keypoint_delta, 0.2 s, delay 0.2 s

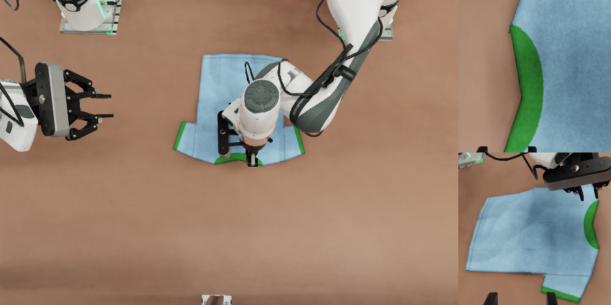R -266 651 323, 59 73 35, 9 37 -93, 39. L 62 942 316, -2 100 0, -1 0 100, 33. Camera 1040, 0 95 32, 100 0 0

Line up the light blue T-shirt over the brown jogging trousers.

R500499500501503496501499504 L497516504513500494493499504
